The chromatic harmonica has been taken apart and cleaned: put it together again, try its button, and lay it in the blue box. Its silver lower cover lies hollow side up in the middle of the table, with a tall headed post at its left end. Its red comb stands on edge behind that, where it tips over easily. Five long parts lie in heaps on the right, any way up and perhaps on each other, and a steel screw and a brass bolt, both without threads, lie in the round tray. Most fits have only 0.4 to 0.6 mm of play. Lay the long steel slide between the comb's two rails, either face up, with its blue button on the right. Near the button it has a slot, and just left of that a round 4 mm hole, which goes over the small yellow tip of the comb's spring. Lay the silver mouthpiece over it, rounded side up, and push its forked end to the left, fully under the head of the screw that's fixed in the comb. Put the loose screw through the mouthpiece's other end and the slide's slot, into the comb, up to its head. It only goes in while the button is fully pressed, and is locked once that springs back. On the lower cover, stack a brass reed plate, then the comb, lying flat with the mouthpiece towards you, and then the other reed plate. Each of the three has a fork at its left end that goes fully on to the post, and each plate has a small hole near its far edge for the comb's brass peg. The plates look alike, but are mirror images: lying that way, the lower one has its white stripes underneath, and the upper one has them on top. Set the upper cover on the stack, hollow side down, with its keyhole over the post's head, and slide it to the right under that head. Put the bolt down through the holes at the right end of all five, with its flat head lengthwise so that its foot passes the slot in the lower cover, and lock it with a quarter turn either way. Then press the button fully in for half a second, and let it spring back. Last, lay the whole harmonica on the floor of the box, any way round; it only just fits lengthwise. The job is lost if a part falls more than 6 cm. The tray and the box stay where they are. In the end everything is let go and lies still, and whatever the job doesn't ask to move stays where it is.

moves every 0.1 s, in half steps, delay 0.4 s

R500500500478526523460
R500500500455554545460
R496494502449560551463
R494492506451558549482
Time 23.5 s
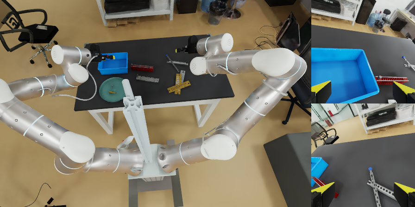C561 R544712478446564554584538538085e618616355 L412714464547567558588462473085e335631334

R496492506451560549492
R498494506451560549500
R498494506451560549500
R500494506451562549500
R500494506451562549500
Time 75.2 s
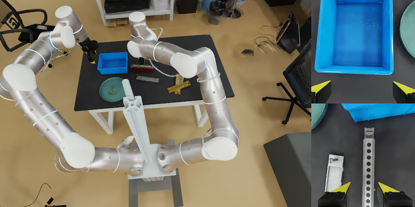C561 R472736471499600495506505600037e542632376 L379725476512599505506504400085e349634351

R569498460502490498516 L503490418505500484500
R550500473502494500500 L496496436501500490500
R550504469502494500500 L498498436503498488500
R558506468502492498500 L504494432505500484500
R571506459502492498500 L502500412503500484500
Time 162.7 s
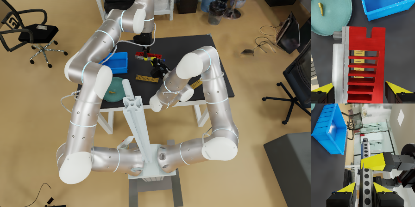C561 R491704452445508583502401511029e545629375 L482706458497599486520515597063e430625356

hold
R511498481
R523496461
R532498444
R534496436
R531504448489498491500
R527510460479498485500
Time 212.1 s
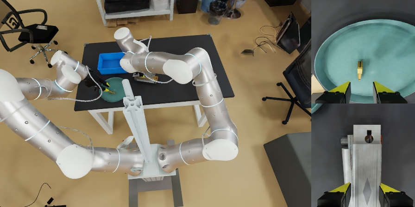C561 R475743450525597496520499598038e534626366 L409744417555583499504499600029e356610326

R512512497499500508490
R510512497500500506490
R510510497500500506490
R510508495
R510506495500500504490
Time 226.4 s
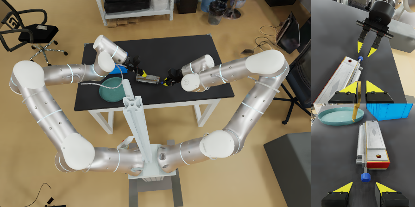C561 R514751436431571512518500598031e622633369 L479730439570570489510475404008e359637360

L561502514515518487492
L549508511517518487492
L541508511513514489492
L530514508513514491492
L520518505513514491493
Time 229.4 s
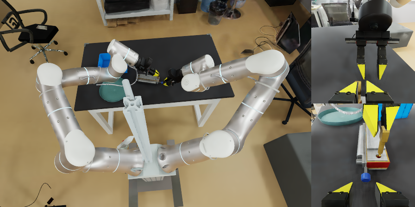C561 R514751436431571512518500598031e622633369 L500737445579560485482500402008e365657374

hold
L502502500
L502502500
L502504500
L500504502
hold
L498502500
L498504500
hold
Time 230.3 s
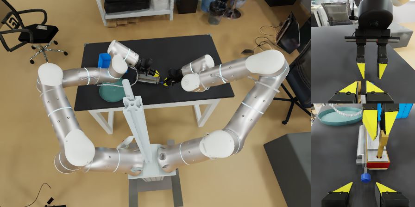C561 R514751436431571512518500598031e622633369 L501738445579560485482500402008e365658375

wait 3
L502502500
L502502498
hold
L502502498
L502504498
L502504500
hold
hold
L500502500
L500504500
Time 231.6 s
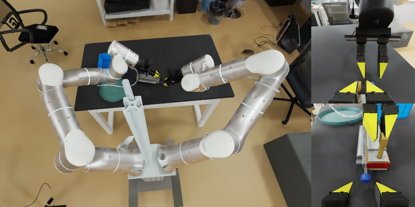C561 R514751436431571512518500598031e622633369 L501739445579559485482500402008e365659375

L498504500
L498506500
L498506498500498500492
L498504498
L500504498
L498504500
L498502502
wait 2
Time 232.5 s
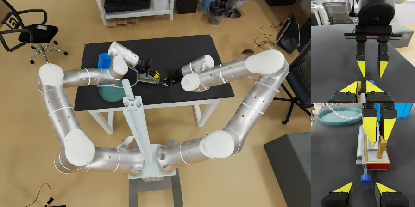C561 R514751436431571512518500598031e622633369 L501740445579559486482500402008e365659375

hold
L500504500
L502506500
L502508500
L502510498
L500510498
L500510498
L500508498
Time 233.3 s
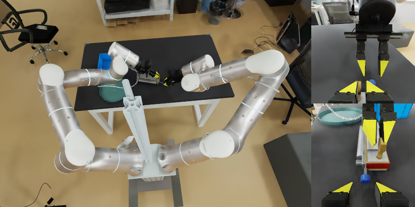C561 R514751436431571512518500598031e622633369 L501741445579559486482500402009e365660375

L500508498
L500506500
L500506500
L500504500
L500504498
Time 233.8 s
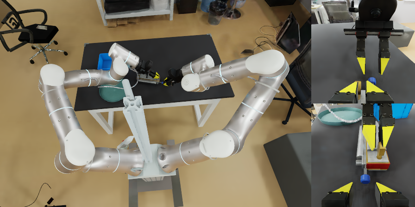C561 R514751436431571512518500598031e622633369 L501743445579559486482500402009e365661376

L500504498500500500516
L500504498500500500516
L500502498500500500512
hold
hold
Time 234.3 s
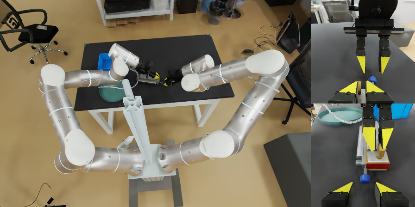C561 R514751436431571512518500598031e622633369 L501744445579559486482500402010e365662376

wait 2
R496486500497500486500 L490472503
R494474502496500472500 L482444505
R492470505501496478500 L483448509
R491468513502498476500 L469456514505500512500
R491468517496502470500 L451466511504500526500
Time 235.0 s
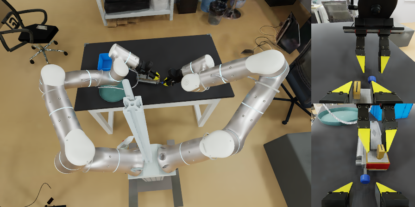C561 R514752436432572512519502598031e621631368 L501744444579559486482500402023e365661376

R474456522500498468500 L430474524508498529507
R474462524502498474500 L422482531510498525507
R478472523500498476500 L418498525506498524505
R487480517501500486500 L447498519505498514500
R483480519501500486500 L449498519505498514500
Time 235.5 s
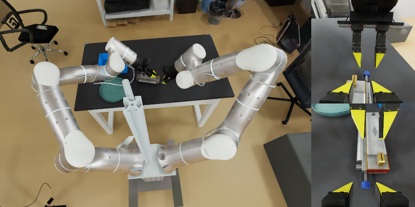C561 R511745437451587508519502598031e604617363 L493737445572567485482498402024e364651372

R487486513497500482500 L443508514505500518500
R479480519499498482500 L439508518505500518500
R479480519501500486500 L449502519505498514500
R485488515499500484500 L459502515505498516500
R487492511499500484500 L467502512503498516500
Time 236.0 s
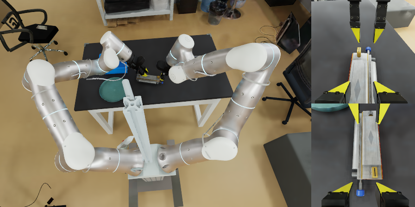C561 R507740440467594505519501598031e591610360 L478738448560579488482499402030e365641366

R485492513501500486500 L475498510503500514500
R489494511501500488500 L479498511505500512500
R491496509499500490500 L483498509503500510500
R493494508499500492500 L488498507503500508500
R493494508 L493496508502500506500
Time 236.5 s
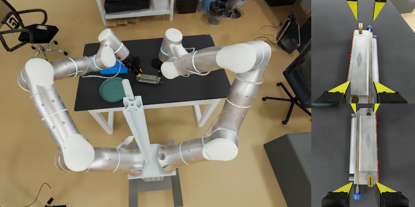C561 R504738442480598504519500598031e582608359 L467741450548587490483499401030e366637364

R494500506501500492500 L500496502
R496506504499500486500 L502494504
R492508503499498482500 L502496502
R491506507499500482500 L500496502
R493502508499500490500 L502496502
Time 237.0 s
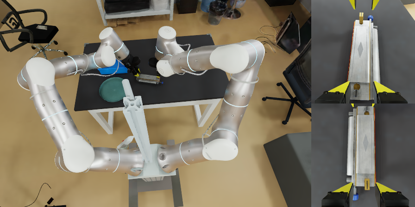C561 R502737444488599502519500598031e576608359 L464741451542590492483499401030e368634363

R496498506
R500496504
hold
hold
R502510500500498500500 L500508500
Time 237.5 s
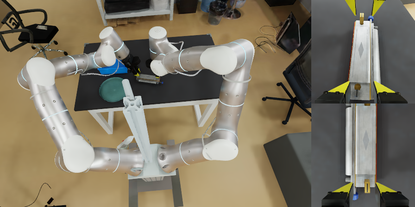C561 R501739444500600501518499598031e567609360 L464741452542591492483499401030e369634363

R502520500 L498516500
R504526498 L498520500
R504526496 L496524500
R504524496 L498524498
R502524498 L498524498
R504518498500498498469 L498522498
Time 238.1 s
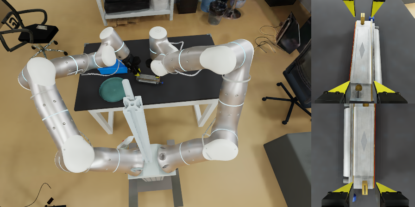C561 R501741445499600501518499598031e567610361 L464742452542591492483500401030e369634364

R504510498500500498469 L498522498
R502504498500500498483 L498516498
R502502498500502498492 L498510498500500500470
R502502498500504500492 L498506498500500498470
R502502498500502500492 L498504498500500500483
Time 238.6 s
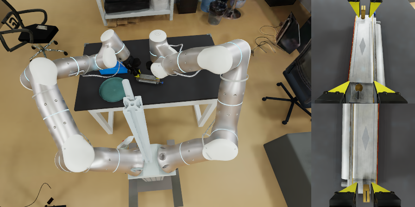C561 R501745445499600501517499599013e565611362 L464746452542591492483500401030e369636365

L496508496
L496506496
L496506496
L496506496
L496506496
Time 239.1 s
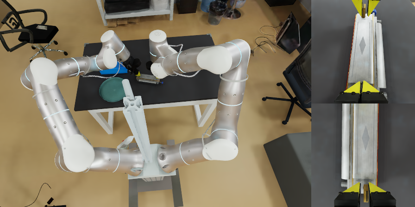C561 R501745445500600501518499598009e565611362 L464747452542590493483500401000e369637365

R502500500 L496506496
R502498502 L496506496
R502496502 L496506496
R502496504 L496506496
R502498504 L496506496
R500500504 L496506496
R500502504 L496506496
R502502502 L496506496
R502504502 L498506496
R502506502 L498506496
R502506500 L496506498
R502506500 L496506498
R502504500 L498506496
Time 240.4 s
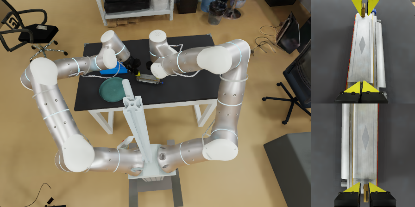C561 R501745445500600501519499598009e565611362 L464747452542591493483500401000e369637365

L498506496
L496506496
L496506498
L498506498
L498506496
L496506496
L496506498
L498506498
L498506498
L496506498
L496506498
L498506498
L498506498
R500502500 L496506498
R500504500 L496506498
R498504500 L498506496
